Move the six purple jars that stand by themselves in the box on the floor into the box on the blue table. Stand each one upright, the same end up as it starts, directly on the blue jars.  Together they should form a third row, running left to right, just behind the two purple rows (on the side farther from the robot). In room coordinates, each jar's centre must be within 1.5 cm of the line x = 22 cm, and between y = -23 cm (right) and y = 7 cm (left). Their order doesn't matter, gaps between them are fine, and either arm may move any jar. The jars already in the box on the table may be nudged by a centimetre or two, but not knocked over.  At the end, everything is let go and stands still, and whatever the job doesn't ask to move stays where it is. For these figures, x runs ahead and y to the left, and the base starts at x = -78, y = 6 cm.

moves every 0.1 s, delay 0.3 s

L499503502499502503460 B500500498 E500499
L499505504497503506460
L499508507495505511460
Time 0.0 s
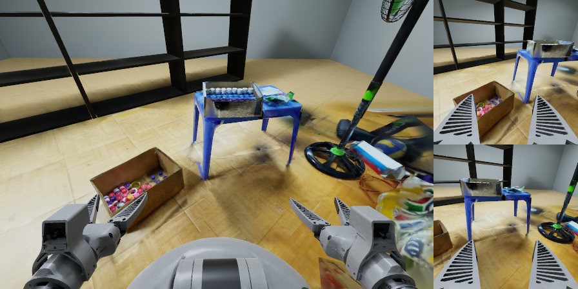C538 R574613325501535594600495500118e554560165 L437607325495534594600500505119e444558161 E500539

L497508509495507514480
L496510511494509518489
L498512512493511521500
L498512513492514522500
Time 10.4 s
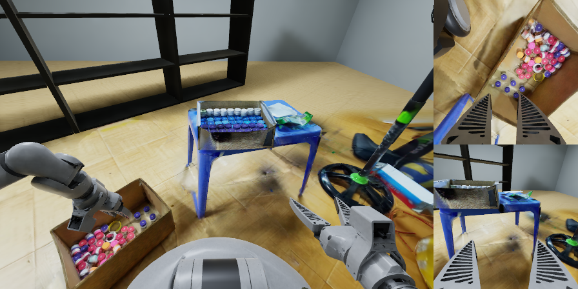C537 R571611328500535594600495501118e553558168 L410663345503597526401499514054e379546257 E500539

B522497500
B522497500
B522496500
B522496500
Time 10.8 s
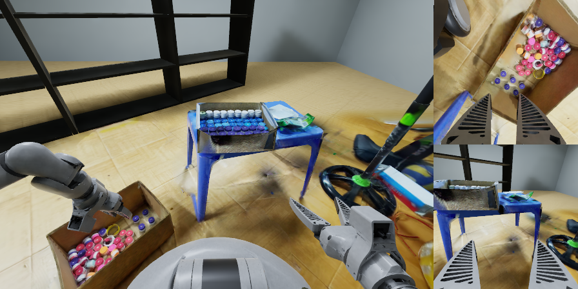C538 R575611328501535594600495500118e555558168 L413663347503597526401499515054e382545259 E500539

B522496500
B522497500
B522497500
B522497500
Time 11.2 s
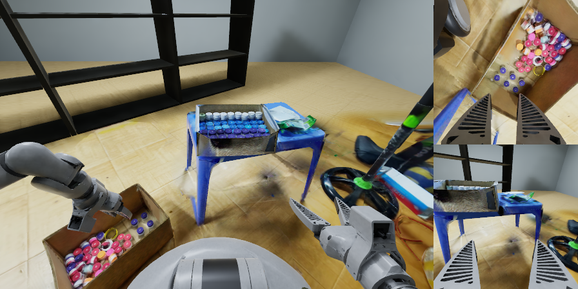C537 R574613329501535594600495501118e555560169 L413665346503597526401499514054e382547258 E500539

B522497500
B522497500
B522497500
B522497500
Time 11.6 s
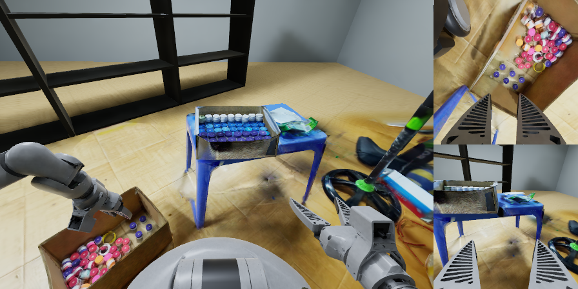C537 R573608328501535594600495500118e553555169 L411660347503597526401499514054e380543259 E500539

B522497500
B522497500
B523497500
B523497500
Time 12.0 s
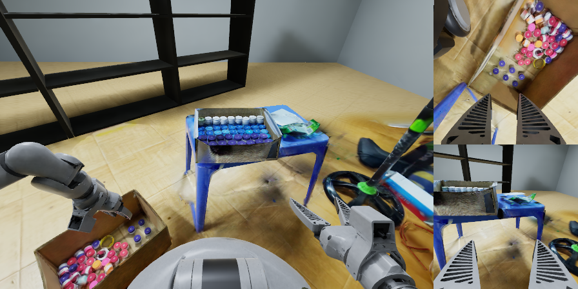C537 R572612324501535594600495500118e552559164 L411664342503597526401499515054e380546254 E500539

B522497500
B522496500
B522496500
B522496500
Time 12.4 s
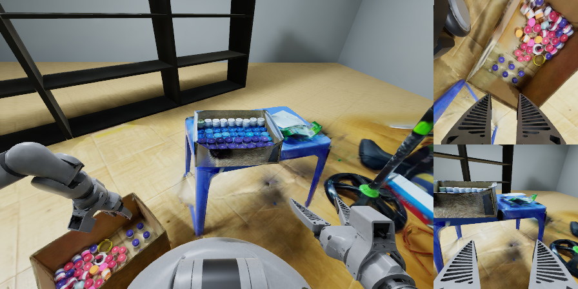C538 R573614327500535594600495502118e555561167 L411666343503597526401499513054e381548255 E500539

B522497500
B522497500
B522497500
B522497500
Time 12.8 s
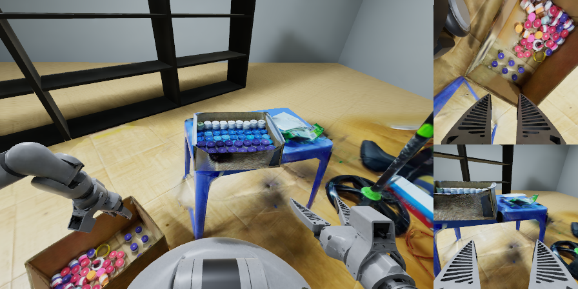C537 R571610328501535594600495501118e553557168 L410662345503597526401499514054e380545256 E500539

B522497500
B522497500
B522497500
B522497500
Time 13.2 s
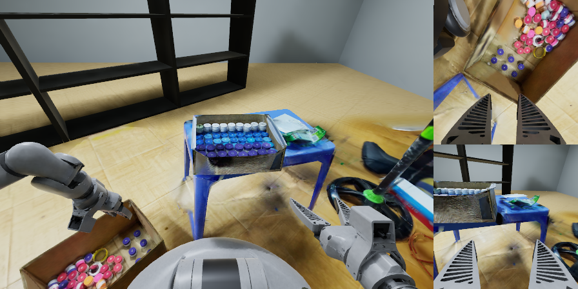C537 R570612325501535594600495500118e550559165 L409664344503597526401499515054e378546256 E500539

B522497500
B522497500
B522497500
B522497500
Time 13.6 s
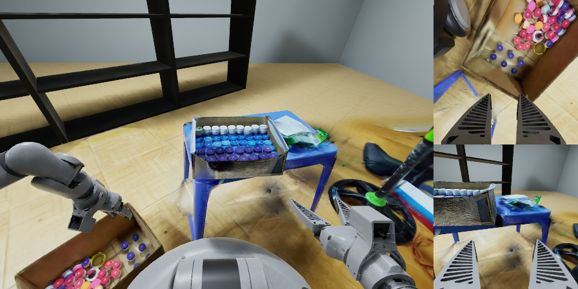C538 R570613326502535594600495500118e549560166 L409665345503597526401499515054e377548257 E500539

B517497500
B512497500
B508497500
B505498500
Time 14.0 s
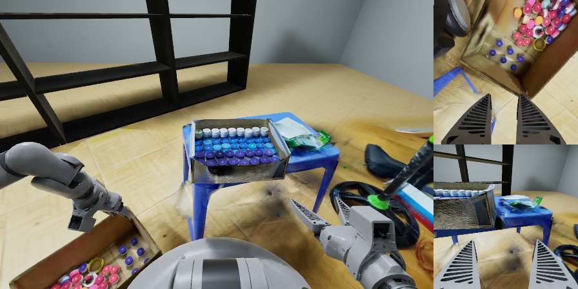C538 R571615326502535594600495500118e550562166 L410667346503597526401499515054e378549258 E500539

hold
hold
hold
hold
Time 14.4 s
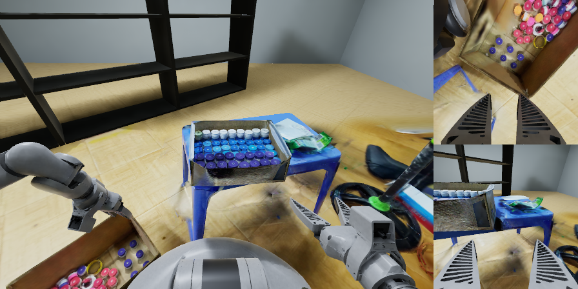C538 R572612323501535594600495501118e553559163 L411664341503597526401499514054e380547253 E500539

L495508498
L491516497500499500500
L485526494501498499500
L482532493501498499500
L476542489501497500500
L475548489501497500500
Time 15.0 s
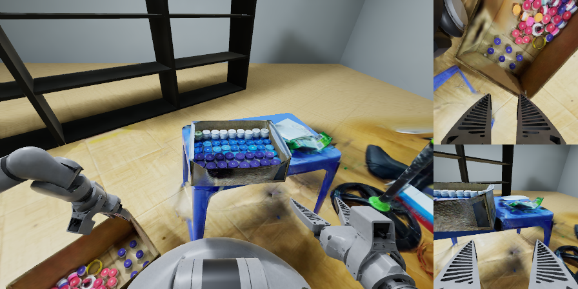C538 R572612323501535594600495501118e553559163 L409668340503596527401500514054e380548252 E500539

L475557488502497500500e506530491
L475562490502497499500e509536493
L483564487501496498500
L486558492502497499500
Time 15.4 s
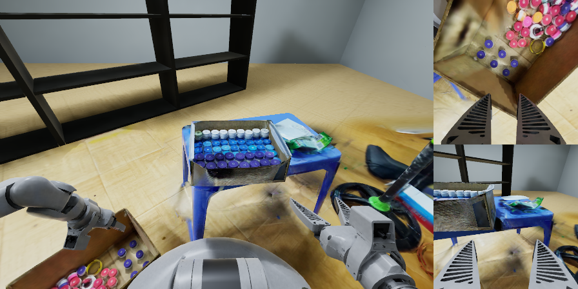C538 R572612323501535594600495501118e553559163 L399685338502596529401499510054e381552250 E500539

L491545500503498499500
L495537502503498499500
L498528504
L500523503
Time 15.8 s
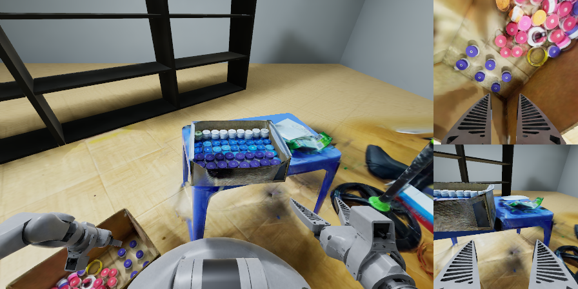C538 R572612323501535594600495501118e553559163 L391710332501595531400499507054e385565249 E500539

L501515504
L502511504
L501505503
L501501503
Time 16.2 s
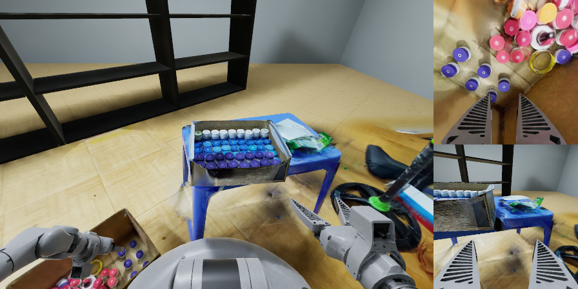C538 R572612323501535594600495501118e553559163 L389721332501595532400499505054e390573252 E500539

L501499502
hold
hold
hold
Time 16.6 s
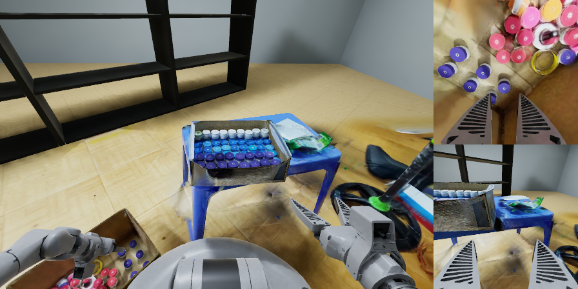C538 R572612323501535594600495501118e553559163 L389723333501594533400500505054e391574253 E500539

L501504502
L500508502
L500513503501500500500
L501515505
L502517504
L501517505
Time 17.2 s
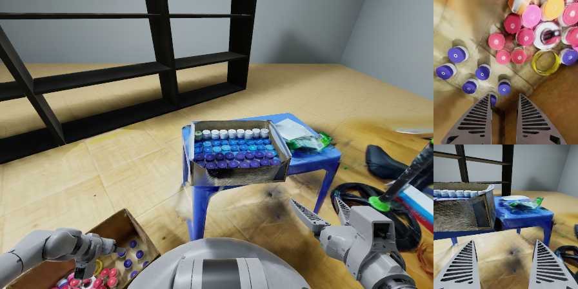C538 R572612323501535594600495501118e553559163 L389726333501594533400499505054e393576255 E500539

L501514505
L502511505
L501508503
L501506502
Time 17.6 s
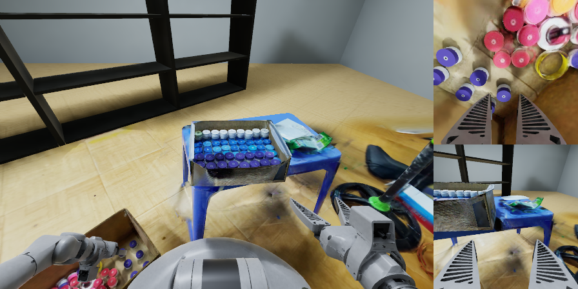C538 R572612323501535594600495501118e553559163 L389733334501594533400499506054e397580259 E500539

L501502502
L501500501
hold
hold
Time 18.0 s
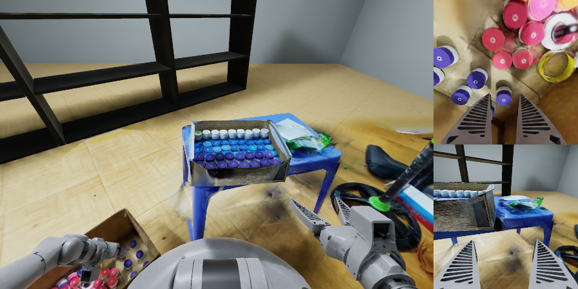C538 R572612323501535594600495501118e553559163 L389736334501594534400499505054e400582262 E500539

hold
hold
L499500500500500500460
L499501500500500500460
L499500500500500500465
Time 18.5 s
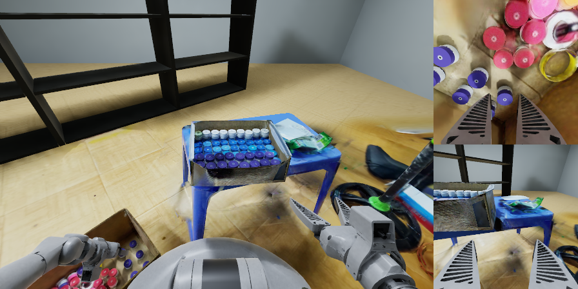C538 R572612323501535594600495501118e553559163 L390736335501594534400499505054e401582262 E500539

L500500500500500500474
L501497500500500500474
L500494500500500500474
L498489499499499500490
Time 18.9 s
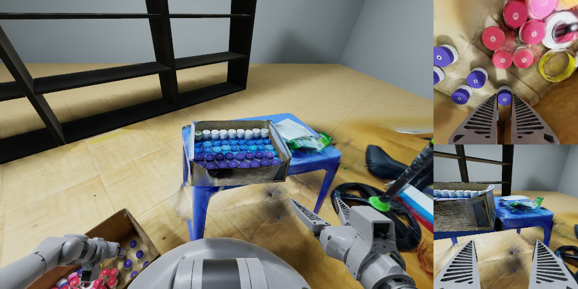C538 R572612323501535594600495501118e553559163 L389736335501594534400499505027e400582262 E500539

L498487499
L499482499498499500490
L499479498
L499470499497500500490
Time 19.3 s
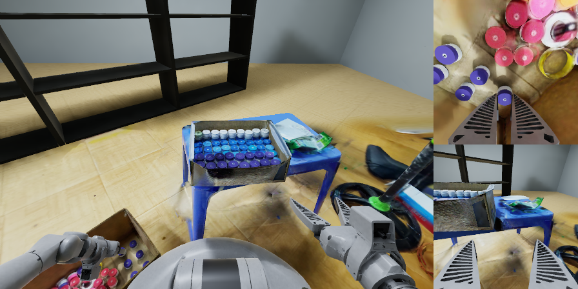C538 R572612323501535594600495501118e553559163 L390733335501594534400500506027e398580260 E500539

L500465498496499501490
L501456501496499501490
L504452499495500500490
L506448500495500501490
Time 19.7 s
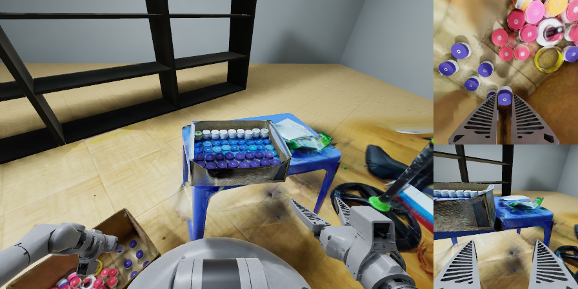C538 R572612323501535594600495501118e553559163 L391722335501595530400500504027e392574256 E500539

L509446502495500501490
L515445503495500501490
L517443507496500501490
L521448509497501500490
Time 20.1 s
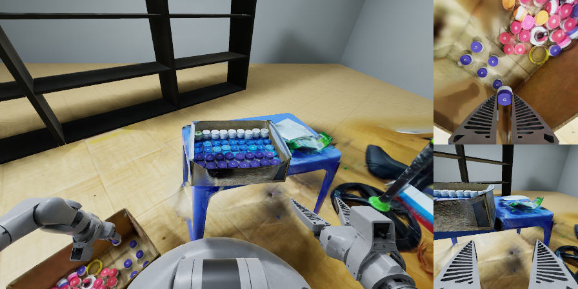C538 R572612323501535594600495501118e553559163 L393703336501597524400500503027e386565254 E500539

L523453510498501500490e497483513
L526458512498500500490e499483517
L520458517
L526458519500501500490
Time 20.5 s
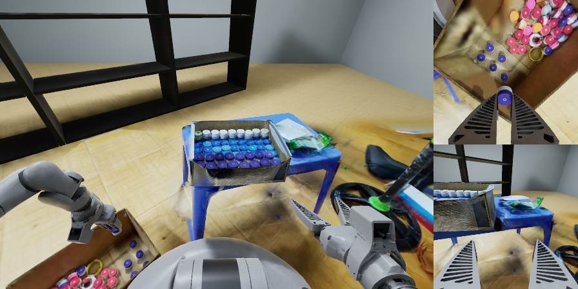C538 R572612323501535594600495501118e553559163 L401682338500598518400500503027e384560255 E500539

L533460517e503485523
L535453520501502500490e502477525
L531443526
L530437527503502501490
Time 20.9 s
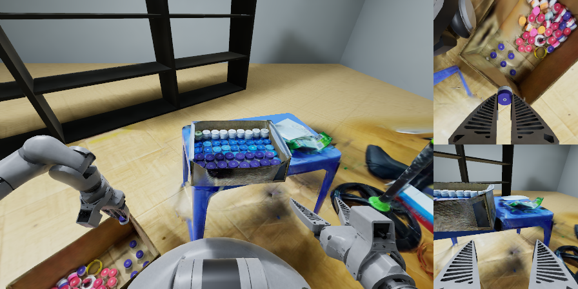C538 R572612323501535594600495501118e553559163 L412667341501599515400500504027e384555261 E500539

L530435525502503500490
L529431524503503500490e502446525
L522424528506503500490
L518417531507503499490
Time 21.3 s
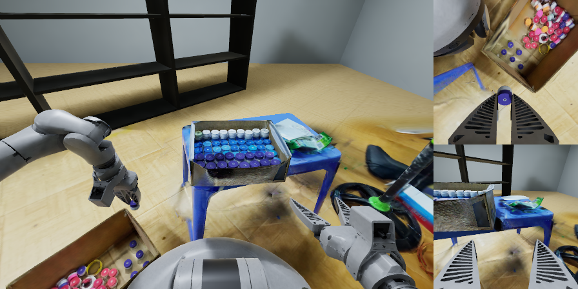C538 R572612323501535594600495501118e553559163 L426648346501599513400500507027e385546271 E500539

L517419527506504500490
L517416527508504500490
L520415527508505499490
L527422522507506499490
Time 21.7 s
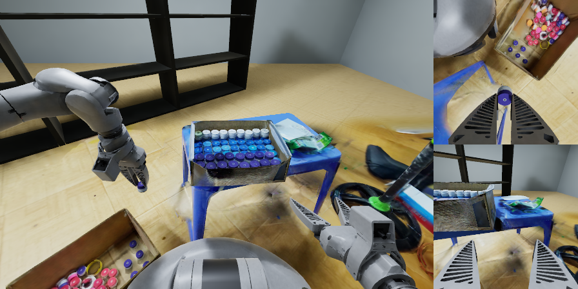C538 R572612323501535594600495501118e553559163 L436624350502599513401500513027e387525279 E500539

L533426521507507499490
L544437517506508499490
L551446515505508500490
L558459512504508500490
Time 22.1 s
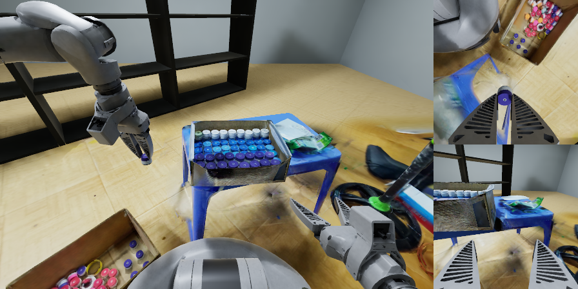C538 R572612323501535594600495501118e553559163 L445596357504598519402500520027e392505283 E500539

L563467511504508499490
L568478507503508499490e541475518
L570485506502508499490e546475517
L571488507503508499490
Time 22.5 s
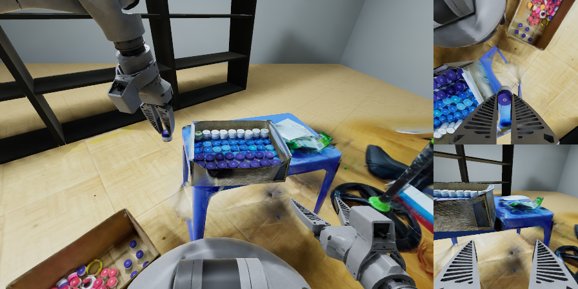C538 R572612323501535594600495501118e553559163 L466577363507597524405499531027e404491289 E500539

L571495506503507499490
L572500504502507499490
L572503503502508499490e556493512
L572504502502508499490e559494508
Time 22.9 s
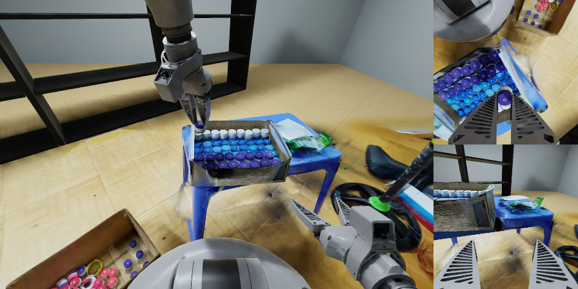C538 R572612323501535594600495501118e553559163 L493572366511596526409500541027e421484297 E500539

L570502503502507499490
L564505502502506499490
L558508500501506499490
L548509499500505500490e548506496
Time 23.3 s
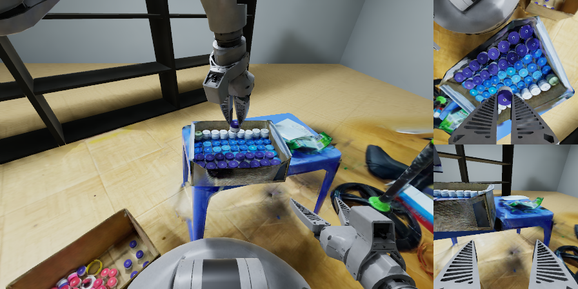C538 R572612323501535594600495501118e553559163 L521573368516595528413500550027e442483302 E500539

L541510499500504500490e544506494
L529510500501503500490
L521512498
L512508498
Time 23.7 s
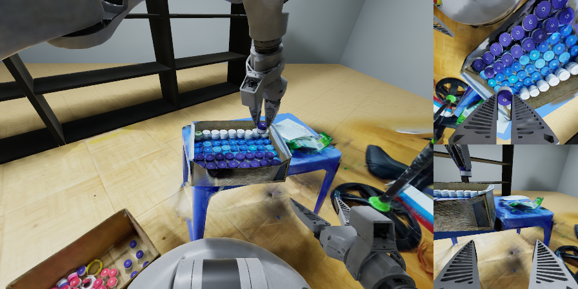C538 R572612323501535594600495501118e553559163 L542576370518594528417500555027e461486303 E500539

L506502498
L503499499
L502499499
L502499499
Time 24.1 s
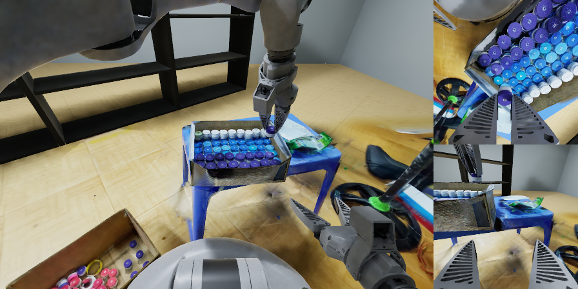C538 R572612323501535594600495501118e553559163 L548579370518594528418499557027e469488303 E500539

L502499499
hold
hold
hold
hold
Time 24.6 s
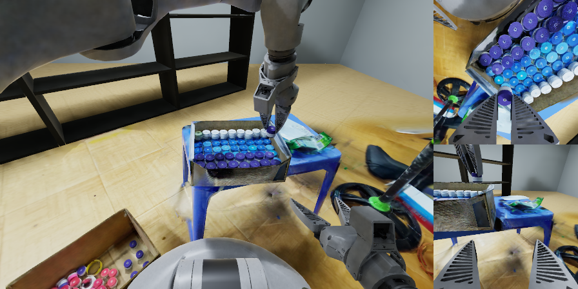C538 R572612323501535594600495501118e553559163 L549579370519594528418499557027e469489303 E500539

L501505500
L502510501
L503516500
L503520500
L502524500
L501527501
L500526500
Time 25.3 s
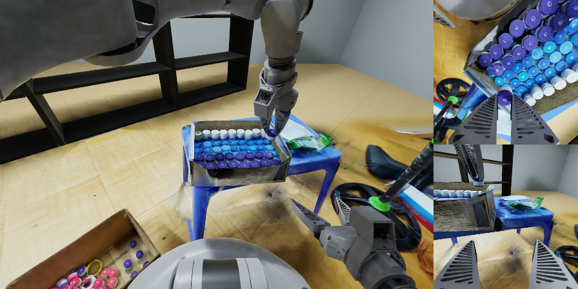C538 R572612323501535594600495501118e553559163 L550583370519594528418499557027e469491304 E500539

L499524500
L499519500
L499516500
L499512501
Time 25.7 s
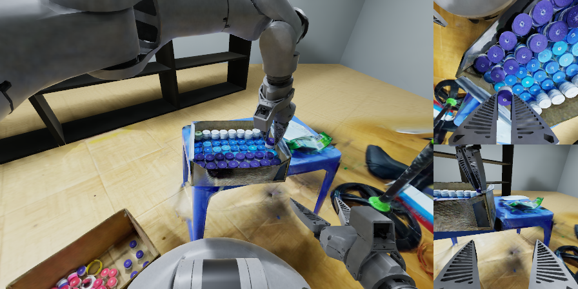C538 R572612323501535594600495501118e553559163 L551593370519594528418499557027e468495306 E500539

L498509501
L498505501
L498503501
L498502501
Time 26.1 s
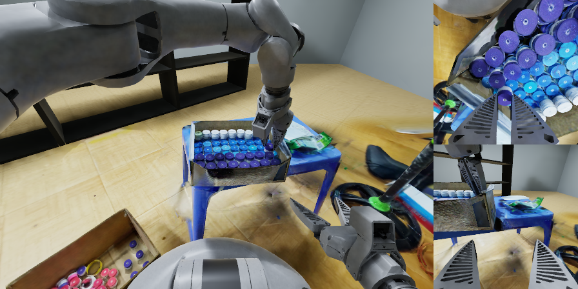C538 R572612323501535594600495501118e553559163 L551598370519594528418500557027e468497307 E500539

L498502501
L498502501
L498501501
hold
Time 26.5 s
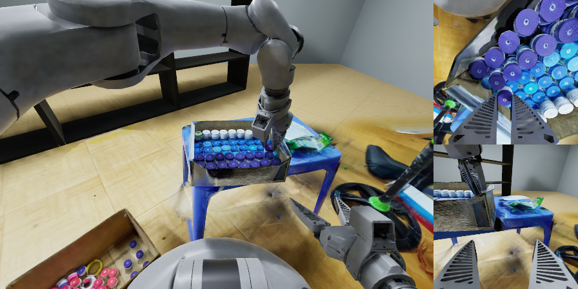C538 R572612323501535594600495501118e553559163 L551599370519594528418500557027e468498308 E500539

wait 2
L500500500500501500514
L500500500500501500509
L500494500500500500508
L500487500
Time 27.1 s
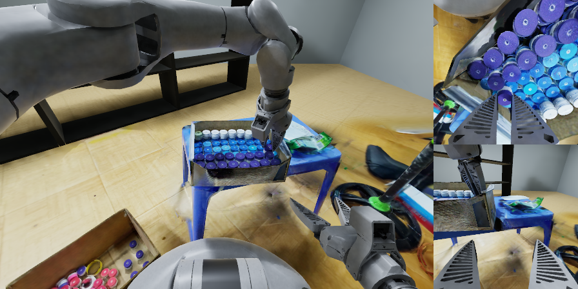C538 R572612323501535594600495501118e553559163 L550599370519594528418500557027e467498308 E500539

L500476500
L501468500
L497460500500501500521
L493454500500501500521
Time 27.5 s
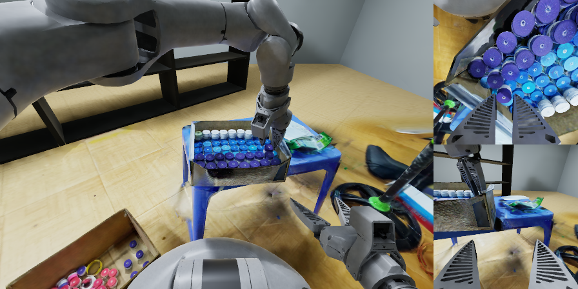C538 R572612323501535594600495501118e553559163 L550596371519594528418500557033e468496307 E500539

L470463500500498500511
L449475498500495501500
L433484500500493501500
L430487500499493501500
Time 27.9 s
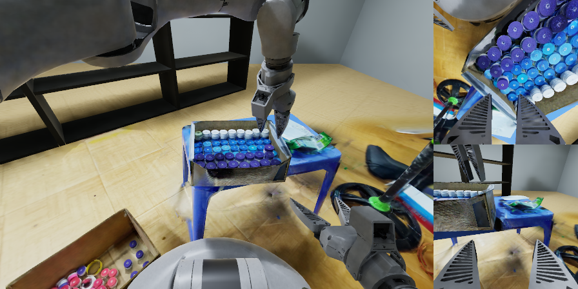C538 R572612323501535594600495501118e553559163 L547582370519594527418500557053e466490304 E500539

L429490499499492501500
L429490499499492500500
L430491498498493500500
L429493498498493500500e455488478
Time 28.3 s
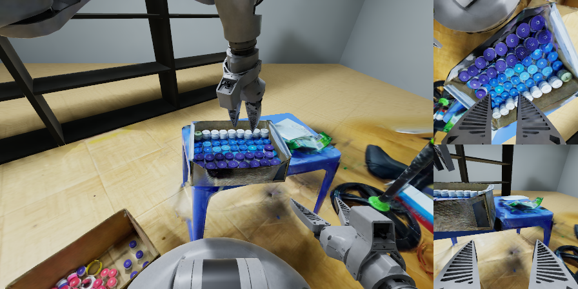C538 R572612323501535594600495501118e553559163 L521576368515595527413499550053e444483302 E500539

L430497497499493501500e458490476
L432494497500493500500
L432504496499492500500
L430511496498492501500
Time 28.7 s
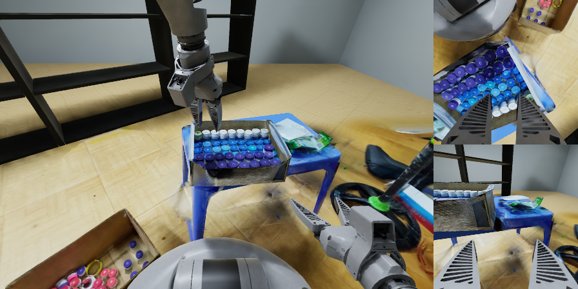C538 R572612323501535594600495501118e553559163 L493575366511596525409500540053e424480296 E500539

L434521494497492501500
L438529493497492501500
L446542490497492501500e471519486
L453550489497493501500e474522488
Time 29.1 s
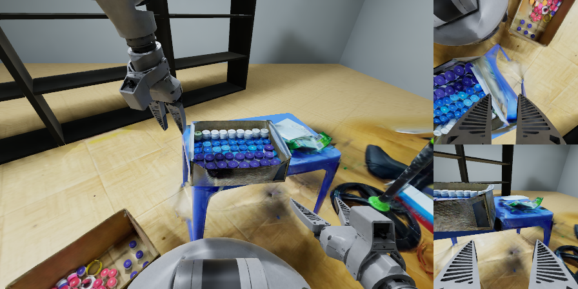C538 R572612323501535594600495501118e553559163 L466578364507597524405500530053e408482287 E500539

L467554490498493500500
L474562488497493499500
L481568485496494499500
L483569485496495500500
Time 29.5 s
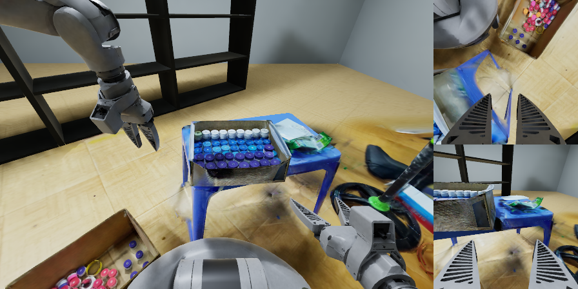C538 R572612323501535594600495501118e553559163 L444595360502598521402498520053e398491282 E500539

L484569483497496500500
L482568481497496500500e487538497
L480566477497496499500e486537493
L477569471497497499500
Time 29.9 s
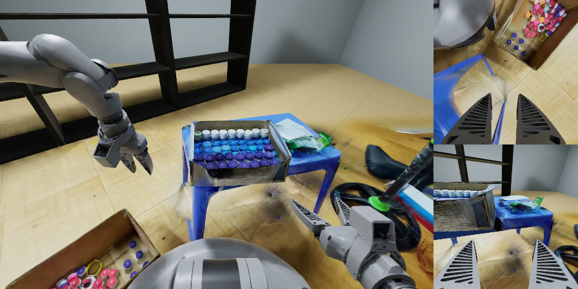C538 R572612323501535594600495501118e553559163 L435621356501598518401499512053e392503282 E500539

L475564470
L473560470499498499500
L470557467
L468555464500499500500
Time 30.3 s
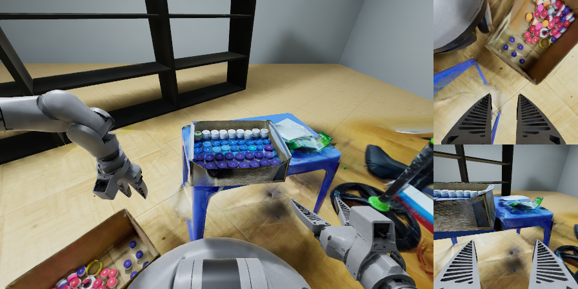C538 R572612323501535594600495501118e553559163 L427647348500599517400499508053e387516279 E500539

L470555465501501500500
L472556466502501499500
L474558470503501499500
L476560474503501499500
